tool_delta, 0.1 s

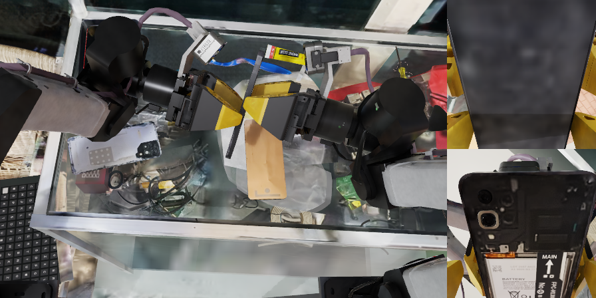R 84 534 273, -96 0 28, 17 79 59, 93. L 58 555 261, 95 1 -32, -19 -78 -59, 71. Camera 707, 7 94 34, 100 -7 0

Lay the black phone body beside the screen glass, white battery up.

R502505500497502499501 L500500500500500500495
